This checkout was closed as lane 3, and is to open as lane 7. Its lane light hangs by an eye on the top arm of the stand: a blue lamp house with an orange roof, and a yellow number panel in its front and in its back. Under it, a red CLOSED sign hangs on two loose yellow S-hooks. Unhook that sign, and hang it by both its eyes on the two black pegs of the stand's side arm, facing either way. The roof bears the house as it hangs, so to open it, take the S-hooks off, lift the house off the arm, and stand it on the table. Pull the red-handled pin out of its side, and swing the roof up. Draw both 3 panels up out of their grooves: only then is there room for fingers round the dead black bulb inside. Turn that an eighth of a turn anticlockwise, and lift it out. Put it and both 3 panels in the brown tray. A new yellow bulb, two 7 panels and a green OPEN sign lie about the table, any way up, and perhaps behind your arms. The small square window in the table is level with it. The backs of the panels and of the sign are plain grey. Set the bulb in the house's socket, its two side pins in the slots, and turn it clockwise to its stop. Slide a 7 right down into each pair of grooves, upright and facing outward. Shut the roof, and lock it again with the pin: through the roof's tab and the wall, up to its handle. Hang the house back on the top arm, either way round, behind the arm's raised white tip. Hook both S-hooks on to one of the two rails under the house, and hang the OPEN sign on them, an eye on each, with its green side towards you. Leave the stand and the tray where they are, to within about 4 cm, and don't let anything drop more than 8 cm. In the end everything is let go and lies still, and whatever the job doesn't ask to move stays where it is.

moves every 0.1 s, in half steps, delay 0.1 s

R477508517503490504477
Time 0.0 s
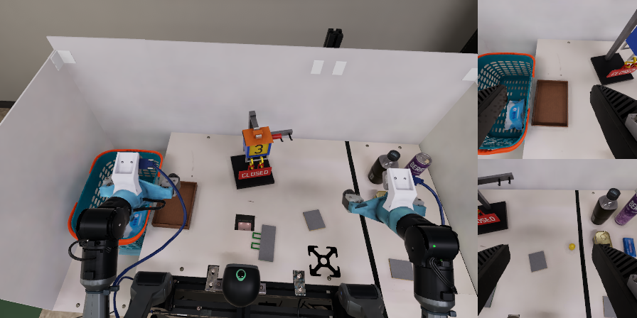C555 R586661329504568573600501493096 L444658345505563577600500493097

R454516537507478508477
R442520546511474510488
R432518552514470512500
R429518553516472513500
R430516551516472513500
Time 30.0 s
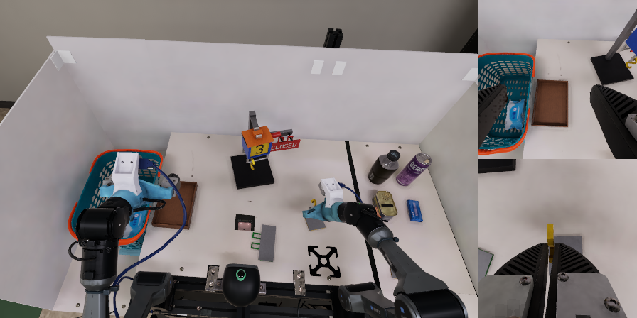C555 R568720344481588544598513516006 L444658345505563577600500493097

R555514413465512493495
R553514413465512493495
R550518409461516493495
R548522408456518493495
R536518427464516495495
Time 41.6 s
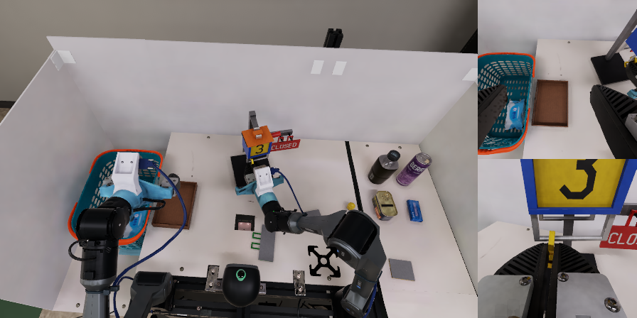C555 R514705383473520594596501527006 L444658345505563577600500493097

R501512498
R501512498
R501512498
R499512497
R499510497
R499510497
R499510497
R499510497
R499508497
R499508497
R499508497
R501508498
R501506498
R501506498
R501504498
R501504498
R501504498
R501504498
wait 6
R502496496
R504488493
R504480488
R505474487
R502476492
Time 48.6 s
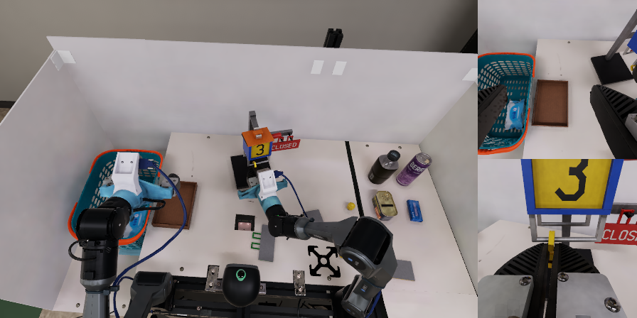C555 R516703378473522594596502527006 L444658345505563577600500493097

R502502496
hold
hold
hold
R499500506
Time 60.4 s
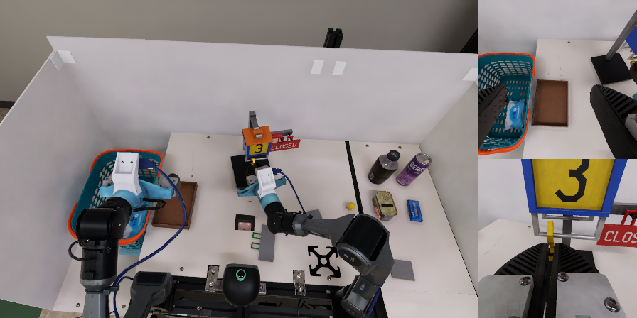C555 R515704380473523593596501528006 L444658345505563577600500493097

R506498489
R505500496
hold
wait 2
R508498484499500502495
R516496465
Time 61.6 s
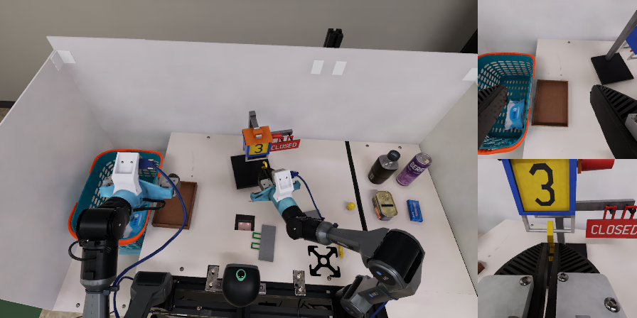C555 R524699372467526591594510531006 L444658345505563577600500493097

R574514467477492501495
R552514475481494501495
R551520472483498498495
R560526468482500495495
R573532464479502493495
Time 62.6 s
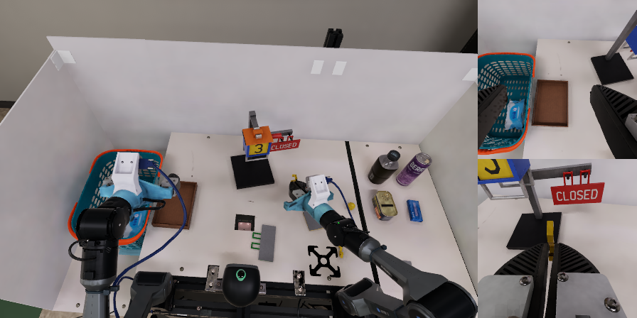C555 R549703361468546583595515528006 L444658345505563577600500493097

R575540474473516488495
R568536479474514489495
R570534478473518488495
R576530479471520487495
R563520483476518490495
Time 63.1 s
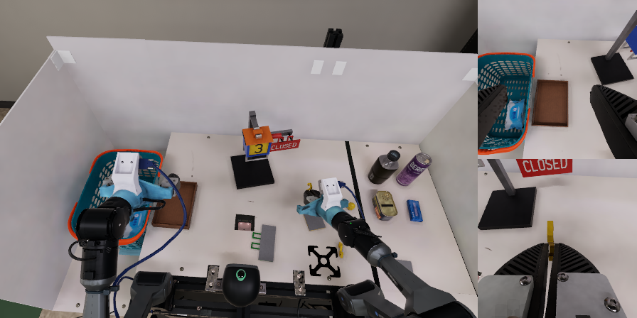C555 R563710355480562576598511516006 L444658345505563577600500493097

R567516485472520490495
R573514486465522489495
R581512479458524489495
R583516471455526492495
R582516460452526493495
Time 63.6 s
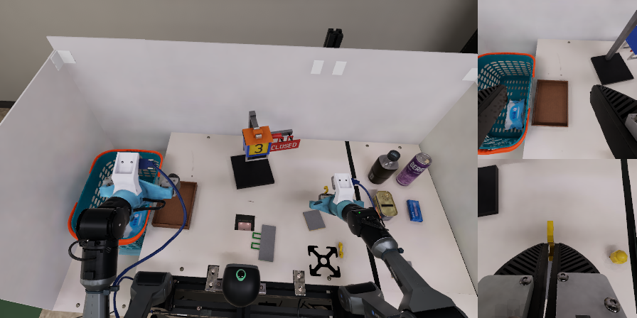C555 R576711352495577564600506499006 L444658345505563577600500493097

R579512453451526495495
R574516446452526497495
R572520441451524499495
R568530436452524502495
R562538433450524505495
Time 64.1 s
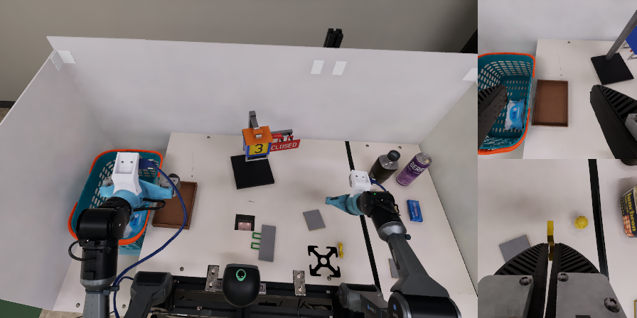C555 R591712344506592538598501481006 L444658345505563577600500493097

R550552431452522509495
R540560433455520512495
R528550447465516511495
R517550450467514515495
R513548450467514515495
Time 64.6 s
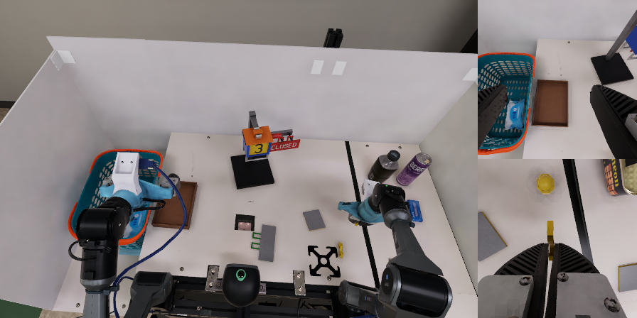C555 R600721333505599512595499468006 L444658345505563577600500493097

R510548451467512515495
R505534460476508512495
R501532469477506510495
R497532476477504510495
R495532479477504510495
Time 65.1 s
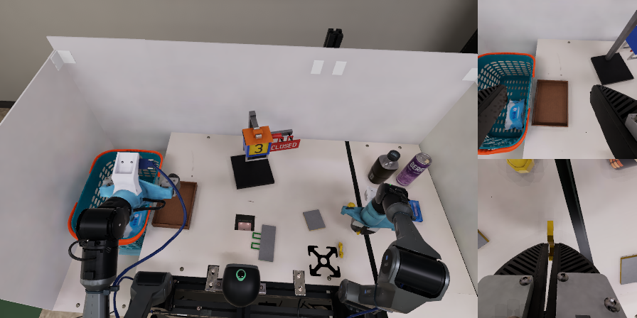C555 R603728328500600499593500463006 L444658345505563577600500493097

R498526483479504509495
R499520486482504509495
R498514487485504508495
R498514487487504507495
R498516487488504505495
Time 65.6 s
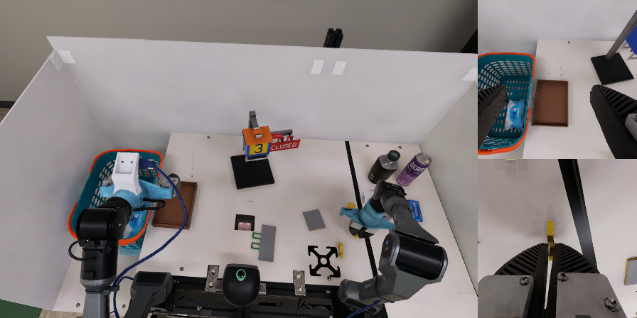C555 R602732327496599490593500463006 L444658345505563577600500493097

R499518488488502505495
R498512490491502504495
R499508493494502503495
R499504493495504502495
R501504494495504502495
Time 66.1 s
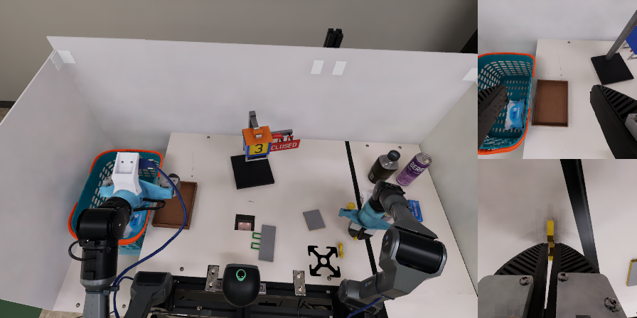C555 R602734326495599487593500463006 L444658345505563577600500493097

R499504493495504502495
R499504493
R501502494
R500502496
R500500496
R500500496
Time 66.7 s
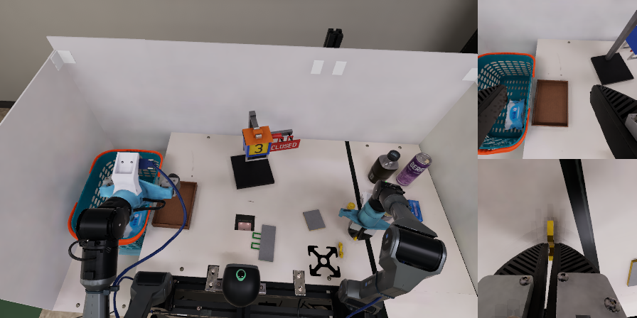C555 R602734326494599486593500462006 L444658345505563577600500493097

R500500496
hold
hold
hold
hold
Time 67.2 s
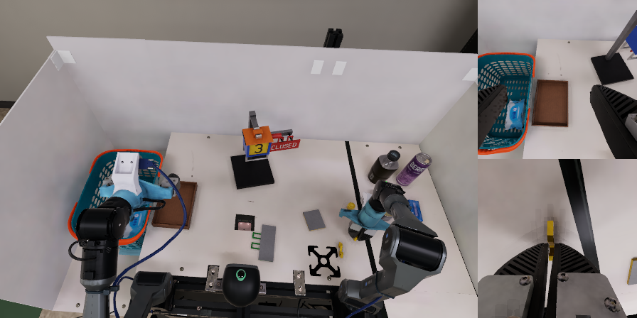C555 R602734326494599485592500462006 L444658345505563577600500493097

hold
R500500500502500501517
R499500502502500501517
R500500500500498500512
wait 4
R499478502511500497500
R499456502523500492500
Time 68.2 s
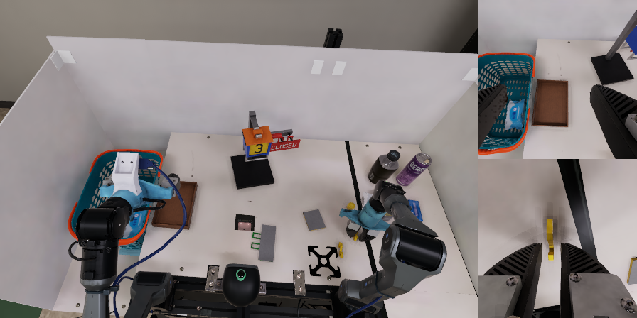C555 R602734326494599485592500461021 L444658345505563577600500493097

R500442509532496494540
R501440514536492496540
R508440524540488501540
R512440529542484502540
R502446539542480502529
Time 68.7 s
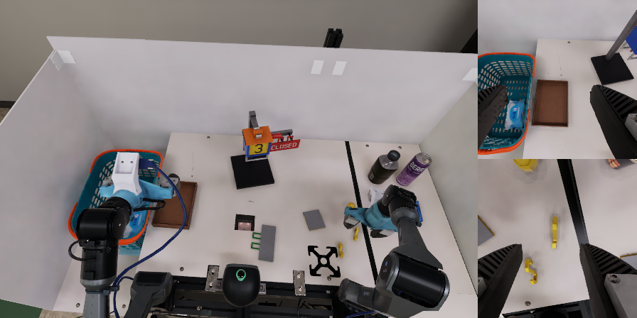C555 R603723328496600507594506466075 L444658345505563577600500493097

R494450551543476500513
R477456565543474500500
R468462574543474500500
R455470576539476503500
R447476576537476503500
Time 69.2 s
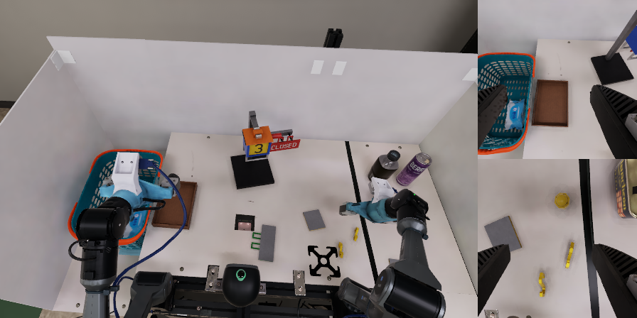C555 R599715338489594532597516484095 L444658345505563577600500493097

R449480566529480504500
R447480562528480503500
R444480563529480504500
R445484561528482503500
R441482560528484503500
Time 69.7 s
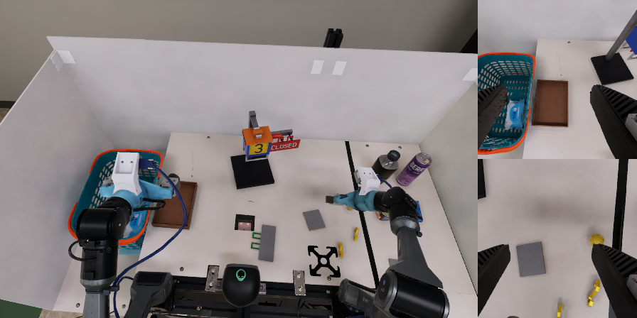C555 R588711351479585548598522504095 L444658345505563577600500493097

R437480560528484503500
R438478558527486505500
R437478555529486504500
R434478553529488504500
R432478552529488504500
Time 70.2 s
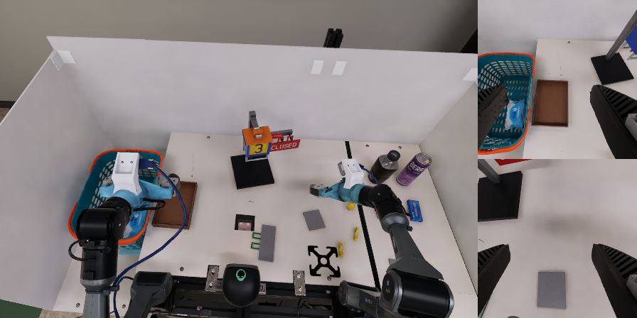C555 R574707362469574559595523520095 L444658345505563577600500493097

R455484538520494501500
R453486534520496501500
R442488533521496500500
R429486537525494500500
R450490530519496499500
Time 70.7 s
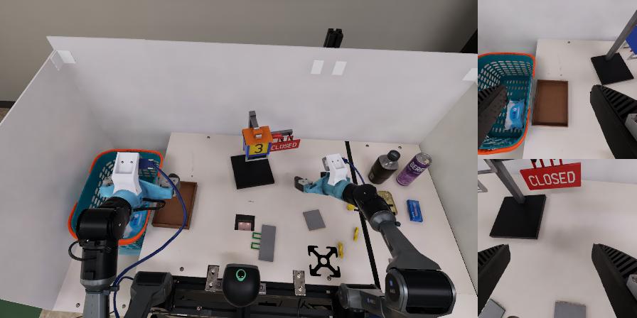C555 R560704369463564568593522531095 L444658345505563577600500493097

R452486531518502496500
R447482533518508491500
R440480536521510491500
R434474531522512489500
R432470525520516488500
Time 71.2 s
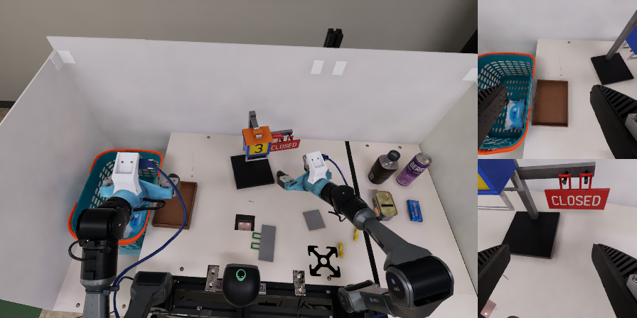C555 R547702375465556575593515533095 L444658345505563577600500493097

R441472518517516489500
R431454511523520492500
R418436505527524496500
R410420486531526501500
R409416470532528503500
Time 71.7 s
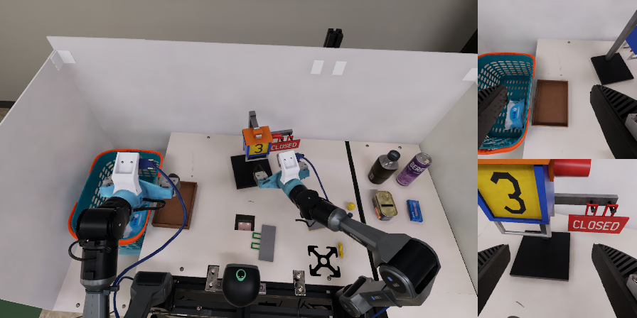C555 R529694377476546585597504526095 L444658345505563577600500493097

R448442475520522504500
R483468489512514504500
R506488501504508500500
R509492505503506499500
R507494504
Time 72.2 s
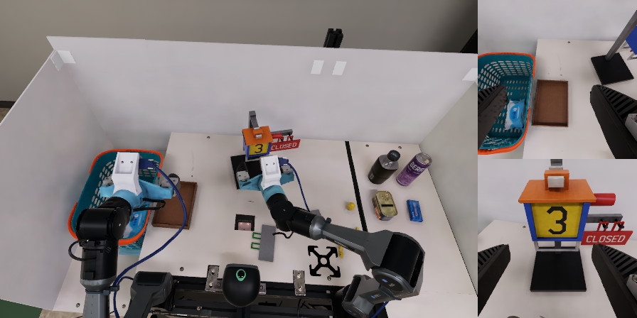C555 R519686373482536591598503518095 L444658345505563577600500493097

R507492504
R505494503
R502496501
hold
hold
